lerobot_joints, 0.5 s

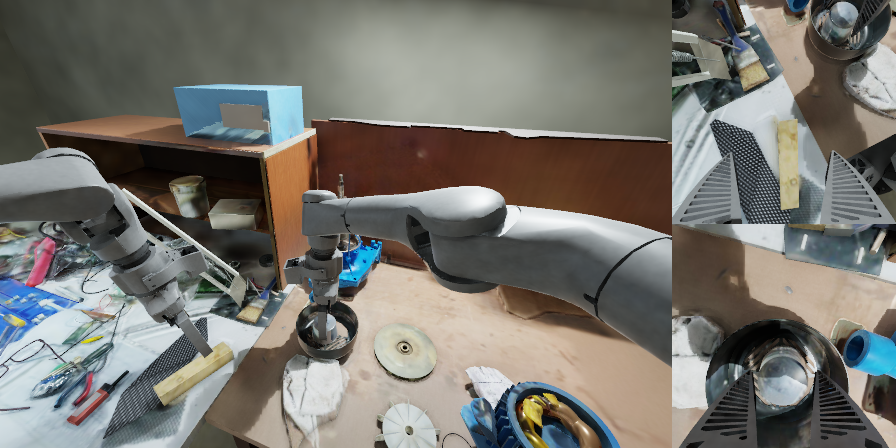R joints 33 9 -108 -42 30 -53 63, 556 46 46, 0 0 -100, 100 -9 0, 78. L joints -52 81 108 -118 -62 71 -27, 457 337 130, 12 -13 -98, -71 -70 0, 119. Base. Camera 46 22 651, 87 -1 -50, -1 -100 0
{"right_j1.pos": 32.8, "right_j2.pos": 9.5, "right_j3.pos": -107.6, "right_j4.pos": -41.8, "right_j5.pos": 30.3, "right_j6.pos": -53.3, "right_j7.pos": 62.5, "right_grip.pos": 65, "left_j1.pos": -51.7, "left_j2.pos": 80.9, "left_j3.pos": 107.9, "left_j4.pos": -117.9, "left_j5.pos": -61.9, "left_j6.pos": 71.3, "left_j7.pos": -27.1, "left_grip.pos": 99, "forward.pos": 0.0, "left.pos": 0.0, "turn_left.pos": 0.0}

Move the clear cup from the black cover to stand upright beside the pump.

{"right_j1.pos": 32.3, "right_j2.pos": 9.9, "right_j3.pos": -107.8, "right_j4.pos": -40.8, "right_j5.pos": 30.3, "right_j6.pos": -52.7, "right_j7.pos": 62.3, "right_grip.pos": 66, "left_j1.pos": -51.7, "left_j2.pos": 80.9, "left_j3.pos": 107.9, "left_j4.pos": -117.9, "left_j5.pos": -61.9, "left_j6.pos": 71.3, "left_j7.pos": -27.1, "left_grip.pos": 99, "forward.pos": -0.3, "left.pos": 0.0, "turn_left.pos": 0.0}
